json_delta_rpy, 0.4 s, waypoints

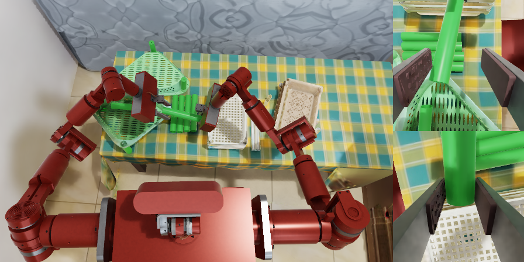R 431 -53 136, 7 26 -96, 97 -24 0, 27. L 438 85 206, -2 -48 -88, -100 4 0, 50. Camera -23 -34 1256, 34 0 -94, -2 -100 -1

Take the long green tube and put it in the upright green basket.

{"right": {"position": {"x": 7.1, "y": -2.4, "z": 3.1}, "rotation": {"roll": 0.0, "pitch": -0.6, "yaw": 11.3}, "grip": 0.17}, "left": {"position": {"x": -3.0, "y": -12.2, "z": -4.3}, "rotation": {"roll": -0.1, "pitch": 0.2, "yaw": 0.3}}}
